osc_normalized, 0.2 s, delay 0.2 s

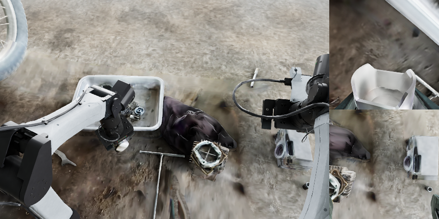R 272 -299 304, 44 0 -90, -1 -100 -1, 98. L 277 152 90, 4 -2 -100, 69 -73 4, 51. Camera -100 -39 830, 58 6 -81, 11 -99 0

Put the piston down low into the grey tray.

[0.000, 0.000, 0.000, 0.000, 0.000, 0.000, -1.00, 0.140, 0.097, 0.060, 0.009, 0.002, -0.119, 0.09]
